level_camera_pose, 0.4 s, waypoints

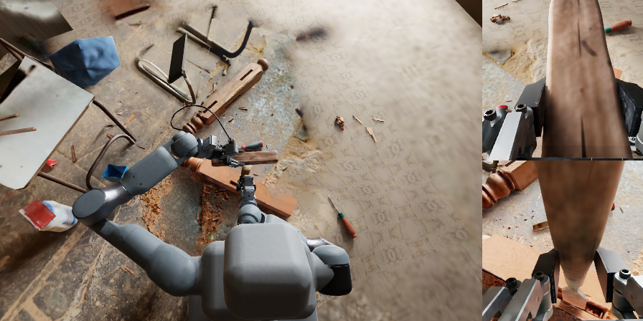R 15 1226 371, -5 63 77, 100 8 0, 30. L 22 1037 391, 79 61 5, 6 0 -100, 49. Camera 1506, 0 94 35, 100 0 0
R504806343495563577600508500030 L505759348579561505506500400049

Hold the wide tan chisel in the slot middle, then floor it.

R508789346493563577598518494000 L475754349579562506507501400007
